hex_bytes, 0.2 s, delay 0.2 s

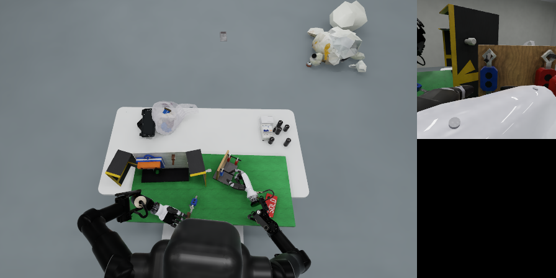R 120 1158 394, -91 -16 38, 39 -1 92, 36, tips -56 111 186, -62 170 204, -63 120 151, -83 124 141, -103 129 132. L -93 1166 190, 97 -24 -8, 24 97 -2, 29, tips 36 113 188, 38 178 198, 43 126 147, 64 131 139, 85 135 132. Camera 1286, 1 88 47, 100 -1 0

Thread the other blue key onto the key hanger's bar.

7E68038828008008008CD800800800800800800800800800800800800800800800800800800800800800FFF800800800800800800800800800800800800800800800
